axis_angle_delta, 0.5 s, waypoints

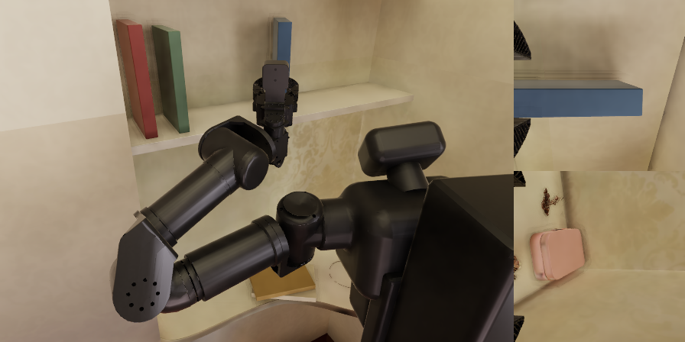R 262 -225 192, 95 13 -28, 13 -99 -2, 105. L 311 212 707, 96 -20 20, -21 -98 0, 52. Camera -509 377 914, 87 -12 -48, -14 -99 0

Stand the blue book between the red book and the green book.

left position: 1.7 -2.6 -0.3; rotation: 0.08 0.16 -0.98 2.1; gripper: 5.2
